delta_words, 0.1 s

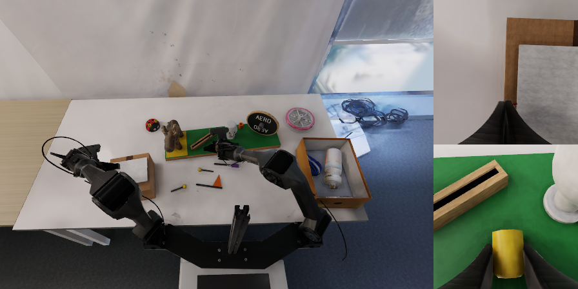R 4 924 605, -8 77 64, 99 0 13, 26. L -467 826 405, -5 97 25, 98 0 20, 0. Camera 966, -1 84 55, 100 1 0

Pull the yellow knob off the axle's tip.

R right 0 tipaway 0 close 26 L down 1 tipaway 0
